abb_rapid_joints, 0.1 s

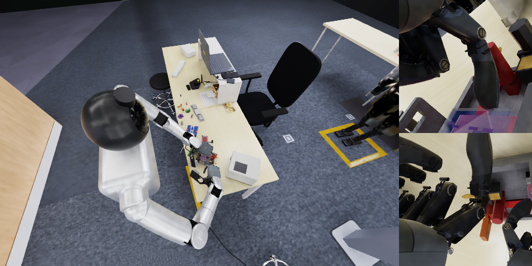R joints -42 -34 67 -82 30 26 -29, 322 -159 71, -31 13 -94, 39 92 0, 35, tips 22 90 50, 6 150 132, -22 87 78, -43 102 82, -63 120 75. L joints -37 -7 -62 -58 -57 -27 13, 376 -15 39, 9 11 -99, -77 64 1, 38, tips 20 -58 60, 15 -141 138, -18 -101 59, -38 -117 63, -56 -130 67. Camera 177 -462 1081, 19 52 -83, 94 -34 0
T_ROB_R: MoveAbsJ [-42.2,-33.9,67.4,-82.3,30.2,25.8,-28.8], vmax, fine, tool0;
T_ROB_R: g_MoveTo 34.8;
T_ROB_R: Set_thumb [21.7,89.8,50.4];
T_ROB_R: Set_index [6.5,149.9,132.1];
T_ROB_R: Set_middle [-22.4,86.5,78.2];
T_ROB_R: Set_ring [-43.2,102.2,81.5];
T_ROB_R: Set_little [-62.8,119.5,75.4];
T_ROB_L: MoveAbsJ [-36.7,-6.7,-61.8,-57.9,-57.3,-26.9,13.2], vmax, fine, tool0;
T_ROB_L: g_MoveTo 38.3;
T_ROB_L: Set_thumb [19.8,-58.2,59.7];
T_ROB_L: Set_index [15.1,-140.6,138.2];
T_ROB_L: Set_middle [-18.1,-101.5,58.8];
T_ROB_L: Set_ring [-37.5,-117.3,63.5];
T_ROB_L: Set_little [-55.6,-129.6,67.2];

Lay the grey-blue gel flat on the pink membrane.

T_ROB_R: g_MoveTo 39.6;
T_ROB_R: Set_thumb [21.8,90.0,50.3];
T_ROB_R: Set_index [6.5,149.8,132.1];
T_ROB_L: MoveAbsJ [-36.8,-7.0,-61.9,-56.9,-57.5,-26.3,13.1], vmax, fine, tool0;
T_ROB_L: g_MoveTo 0.0;
T_ROB_L: Set_thumb [19.7,-57.9,58.9];
